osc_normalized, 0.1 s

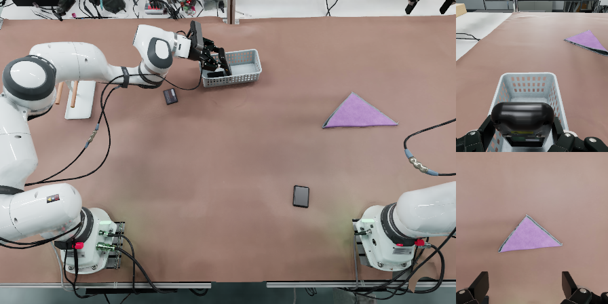R 538 -532 454, -10 -3 -99, -3 -100 3, 88. L 661 46 119, 10 -85 -52, -99 -12 0, 70. Camera -98 28 1036, 35 0 -94, -1 -100 0

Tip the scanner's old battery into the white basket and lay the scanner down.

[0.000, 0.000, 0.000, 0.000, 0.000, 0.000, -1.00, 0.000, 0.000, 0.000, 0.000, 0.000, 0.000, 0.33]
